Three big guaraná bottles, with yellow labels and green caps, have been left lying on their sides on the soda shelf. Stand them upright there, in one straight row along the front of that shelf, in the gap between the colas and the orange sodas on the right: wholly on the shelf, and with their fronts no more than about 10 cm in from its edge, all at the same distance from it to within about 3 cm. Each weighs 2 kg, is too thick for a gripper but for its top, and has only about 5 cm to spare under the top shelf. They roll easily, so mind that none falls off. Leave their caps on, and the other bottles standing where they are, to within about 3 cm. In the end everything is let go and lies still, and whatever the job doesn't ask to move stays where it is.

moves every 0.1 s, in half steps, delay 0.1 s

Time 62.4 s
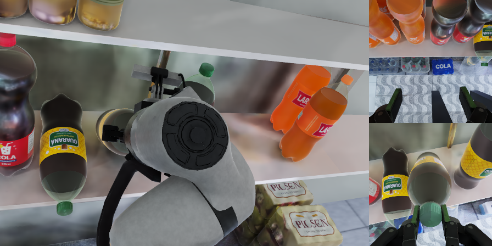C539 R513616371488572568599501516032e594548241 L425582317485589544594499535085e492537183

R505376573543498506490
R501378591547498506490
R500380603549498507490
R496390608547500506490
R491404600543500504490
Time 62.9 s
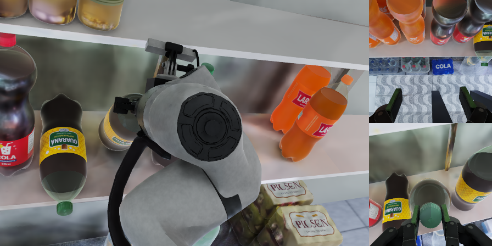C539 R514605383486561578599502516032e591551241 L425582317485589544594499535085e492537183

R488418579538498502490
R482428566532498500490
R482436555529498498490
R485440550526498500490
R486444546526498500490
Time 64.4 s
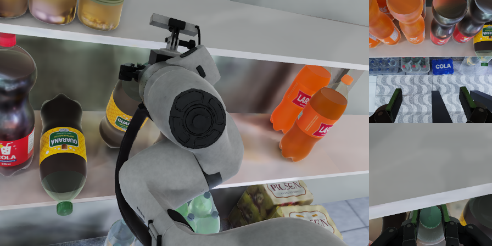C539 R512598402485544588599501516032e577556250 L425582317485589544594499535085e492537183

R495460513513498499490
R493460512513500501490
R494462510513500501490
R494464509510500502490
R494466504507500503490
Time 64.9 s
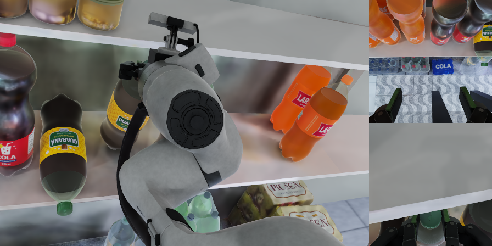C539 R512597403485542590599499517032e577557250 L425582317485589544594499535085e492537183

R496470500505500504490
R496474499504500506490
R496480499
R497484497
R497484497
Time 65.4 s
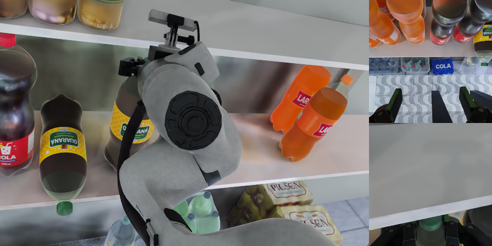C539 R512595404485540591599499517032e576558250 L425582317485589544594499535085e492537183

R499484497
R500486500
R503492503
R504500501
R502506501
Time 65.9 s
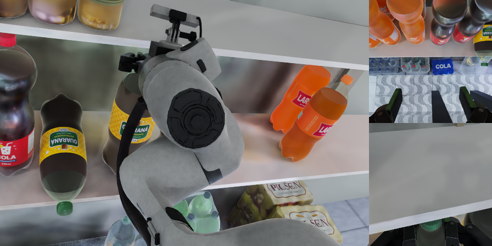C539 R511592404484538591599501517032e576558250 L425582317485589544594499535085e492537183

R502508501
R502508501
R502508501
R502508501
R502508501
R500506500
R500504500
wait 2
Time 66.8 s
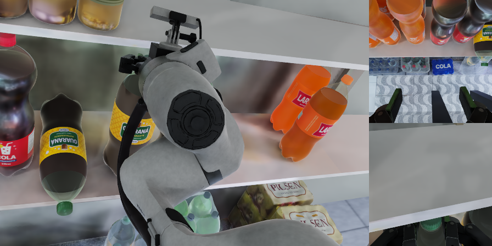C539 R512593404485539591599500517032e576558250 L425582317485589544594499535085e492537183

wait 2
R498508506
R495516513
R493528517
R493534519
R492534516
R492534510
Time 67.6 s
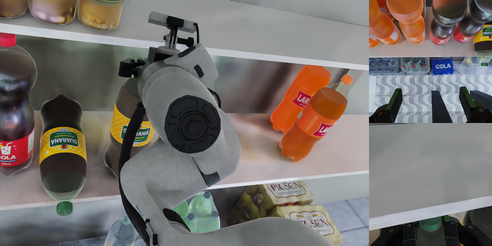C539 R512596405485538591599499517032e575559251 L425582317485589544594499535085e492537183

R492536503
R494538500
R494540498493502502490
R494540498493502502490
R496542499493502502490
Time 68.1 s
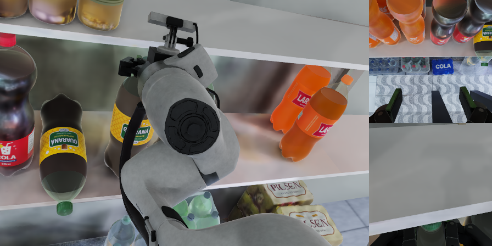C539 R511596406484536592598499518032e574559252 L425582317485589544594499535085e492537183

R496542499493502502490
R496542499493502502490
R496544499493502502490
R496542499493504502536
R497542497491504501536
R498542495492504499536
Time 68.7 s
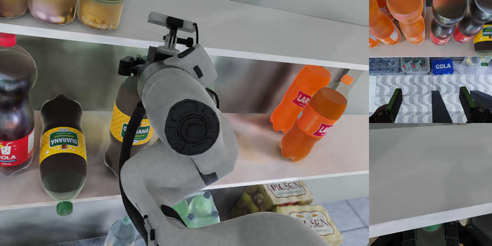C539 R511595407483535592598499518036e573559252 L425582317485589544594499535085e492537183

R499544491490502498528
R503540488490502498520
R504530489492502499512
R508518469490502498500
R515508450488502497500
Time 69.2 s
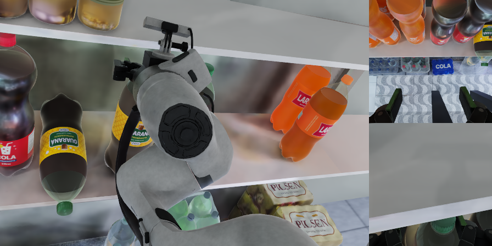C539 R510599407483537592598500518068e573560252 L425582317485589544594499535085e492537183

R519506415484502498500
R522504384480502496500
R520508347472500495500
R518514324466498493500
R510530317459498490500
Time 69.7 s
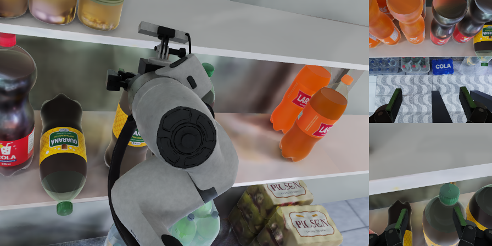C539 R508599392483545588598500519068e581559244 L425582317485589544594499535085e492537183

R506546322453498488500
R493572343448496486500
R481592359446496485500
R466620385446494485500
R455642402445492487500
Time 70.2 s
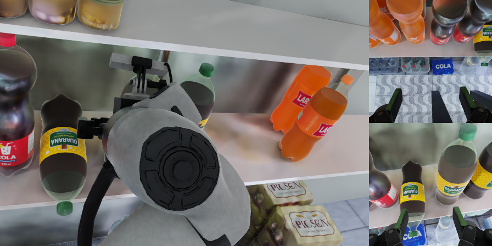C539 R502607361483565574597500523068e597556234 L425582317485589544594499535085e492537183

R453664423451492489500
R453674440457494489500
R460672459467494491500
R466664472476494495500
R478646480486496497500
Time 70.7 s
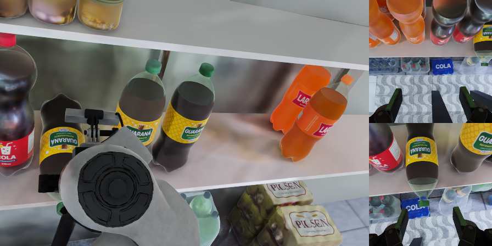C539 R493637350485580557596499527068e589552241 L425582317485589544594499535085e492537183

R484628485494496500500
R492600488
R497578492502498501500
R500546496
R500522496
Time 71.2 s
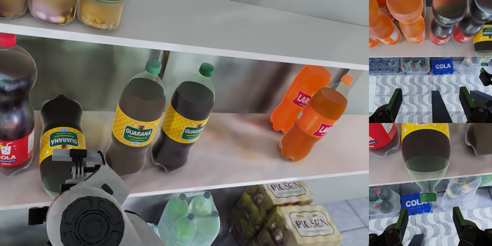C539 R490659348484582555596500528068e580558246 L425582317485589544594499535085e492537183

R500504494
R501496492
R504494491
R504496491
R506496491
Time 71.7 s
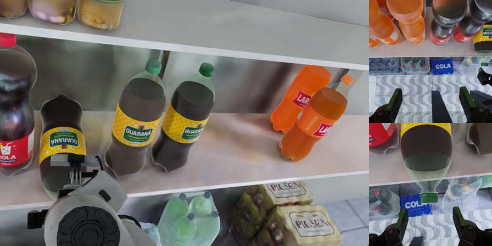C539 R489661349484581556596500528068e579560246 L425582317485589544594499535085e492537183

R506496491
R506496491
R506496491
R505496493
R507496494
R507496498
R508498501
R506498502
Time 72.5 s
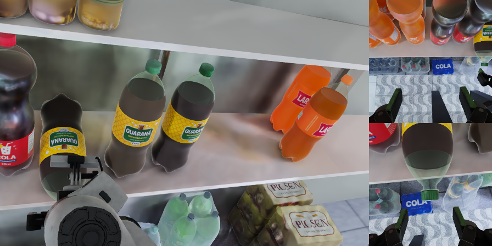C539 R489661347484582555596501528068e579559246 L425582317485589544594499535085e492537183

R503498503
R501496503
hold
hold
hold
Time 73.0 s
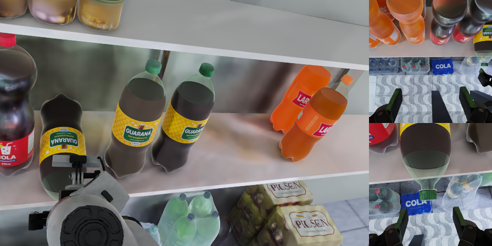C539 R490661348484582555596500528068e579559246 L425582317485589544594499535085e492537183

hold
hold
R492518514500498500489
R486536529500498500489
R483552538500498500492
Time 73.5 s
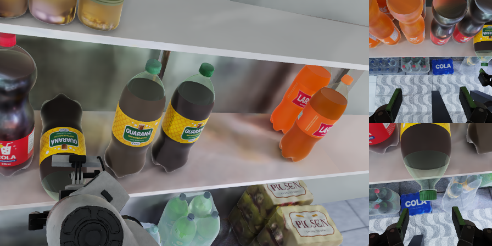C539 R490661348484582555596500528061e579559246 L425582317485589544594499535085e492537183

R477564547
R474562544
R471558540
R473548530
R474542522
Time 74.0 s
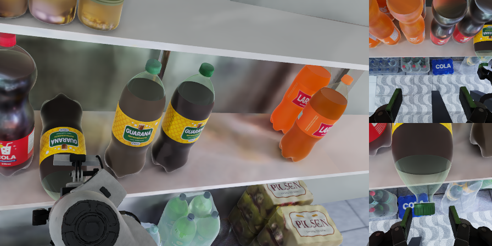C539 R490668354484582555596499529057e573561251 L425582317485589544594499535085e492537183

R478534513501498503460
R479526509501498503460
R483522506501500503460
R484520507499500502460
R490520509499500502463
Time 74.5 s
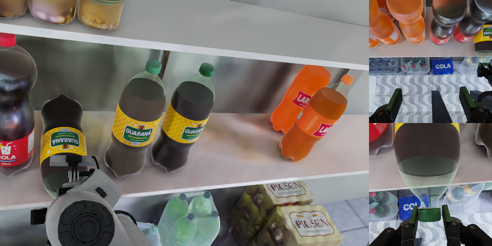C539 R488670355484582555595499530034e571562253 L425582317485589544594499535085e492537183

R492520510499500502467
R493500508499500502467
R493480508500500500467
R493448508
R493418506502500501490
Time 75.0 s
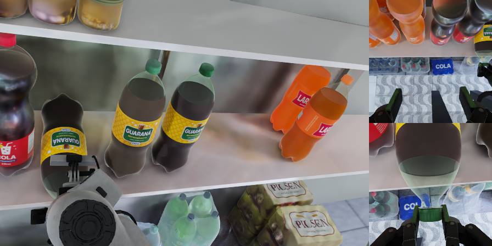C539 R488670355483582554595500530033e572562253 L425582317485589544594499535085e492537183

R493376506504500501490
R495344507507500503490
R500320504509500504490
R505358498505500504490
R509360493505500504490
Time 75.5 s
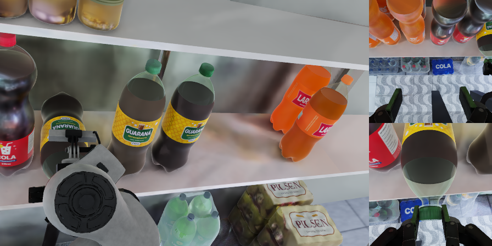C539 R486652358484580558596499529033e576559249 L425582317485589544594499535085e492537183

R511356494509500506490
R513336501513500505490
R510320513518500509490
R507358509514500508490
R506356517518500509490
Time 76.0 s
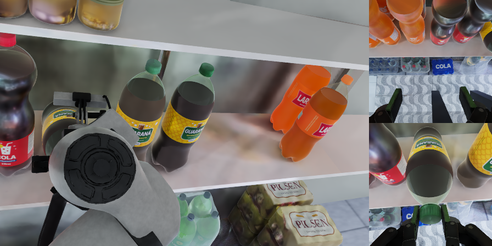C539 R487630359482576562595498530033e583554245 L425582317485589544594499535085e492537183

R503358531524500510490
R501346548532500513490
R495348562537500515490
R490354574542500514490
R485370582544500513490
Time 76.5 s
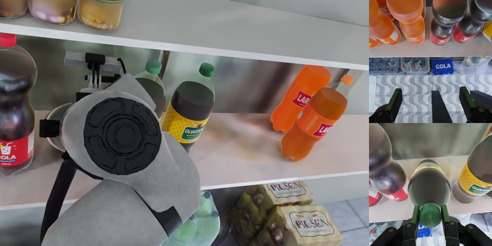C539 R487612366479569569596500529033e586553244 L425582317485589544594499535085e492537183

R479382591546500514490
R475396596545500511490
R470406591541500510490
R469418574535498510490
R469430563531498508490
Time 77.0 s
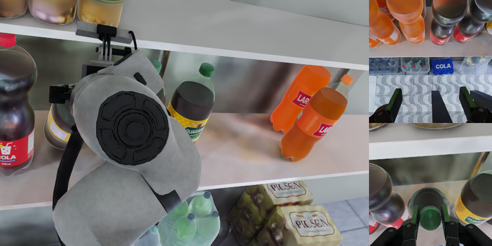C539 R486602380476555580596500529033e581557245 L425582317485589544594499535085e492537183

R470438553528498507490
R475444546523498507490
R477450542521500506490
R480452535519500506490
R480456533517500507490
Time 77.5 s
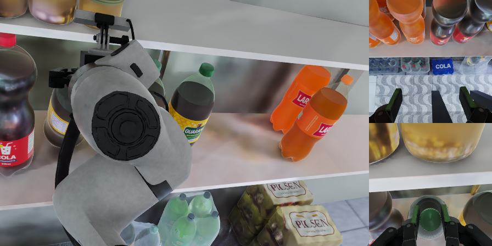C539 R483599387474547584596499529032e576561249 L425582317485589544594499535085e492537183

R481458531515500506490
R483460532515500506490
R483462532514500508490
R485464526512500507490
R487466521512500507490
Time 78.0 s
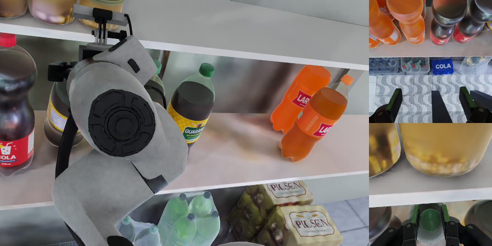C539 R482597391474544586596499530032e573563250 L425582317485589544594499535085e492537183

R488468515510500506490
R489468513510500506490
R489470511509500506490
R489470511509500506490
R489470511509500506490
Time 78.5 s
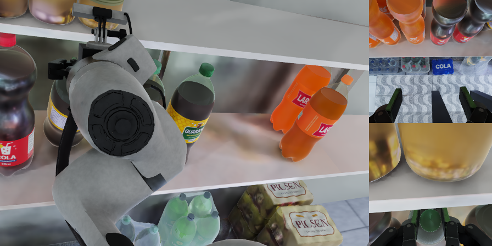C539 R482597392474543587596499530032e572564251 L425582317485589544594499535085e492537183

R490470509507500505490
R491472505507500505490
R493474502506498502490
R494474498
R497478497
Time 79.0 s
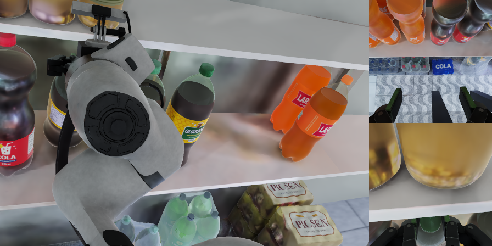C539 R481596393474540588596499529032e571565252 L425582317485589544594499535085e492537183

R499482497
R503486497
R505490498
R507494498
R507498498
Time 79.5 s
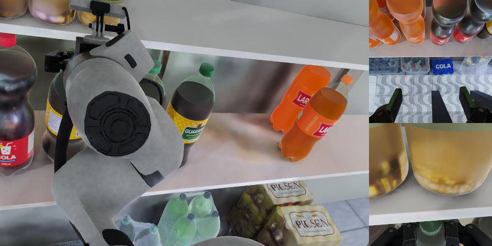C539 R480594393472538588595500530032e571565252 L425582317485589544594499535085e492537183

R507500498
R505500498
R505500498
R505500498
R504500500
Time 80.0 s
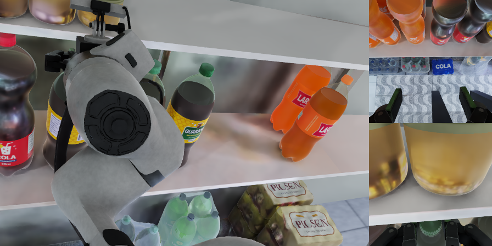C539 R480593393473539588595500530032e571565252 L425582317485589544594499535085e492537183

R504500500
hold
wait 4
R499496502
R499492504
R497488503
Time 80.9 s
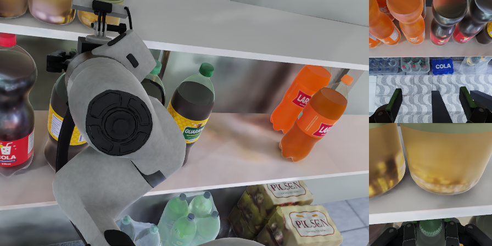C539 R481593393473539588596499529032e572565251 L425582317485589544594499535085e492537183

R496486505
R494484504
R494484504
R492484503
R492484503
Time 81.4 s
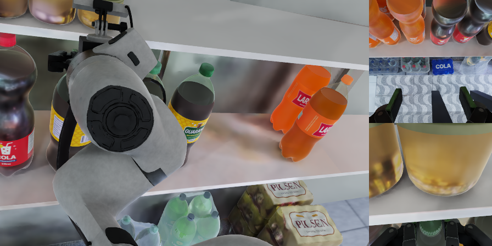C539 R481594393474540588596499529032e572564251 L425582317485589544594499535085e492537183

R492484503
R490484503
R490484503
R490484503
R490488503
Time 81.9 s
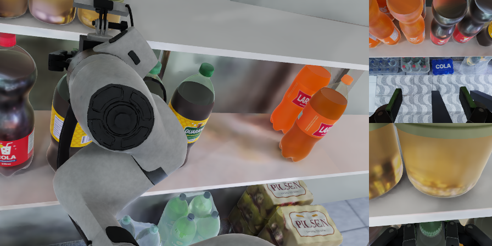C539 R481593393474540588596499529032e572564252 L425582317485589544594499535085e492537183

R491492501
R493496502
R495500502
R499500504
R500502504
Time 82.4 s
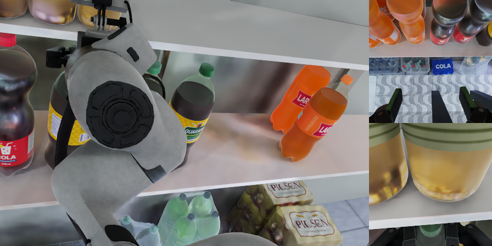C539 R480591393473539588595499530032e572564252 L425582317485589544594499535085e492537183

R500502504
R500502504
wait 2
R498504499
R496504499
R496504499
R498504499
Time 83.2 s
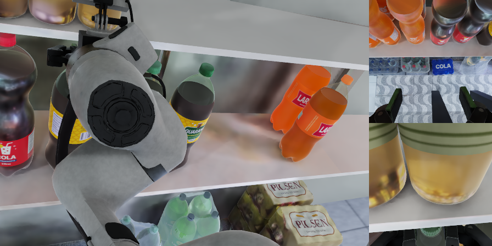C539 R480591394473539588595499530032e572564252 L425582317485589544594499535085e492537183

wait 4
R501504496
R504512491
R503520486
R507526483
R508526486
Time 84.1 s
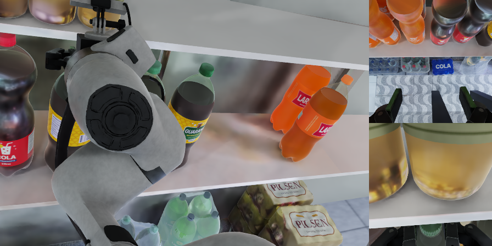C539 R480593393472539588595499530032e571564252 L425582317485589544594499535085e492537183

R511524489
R514526491
R514526491
R516528491
R516528491
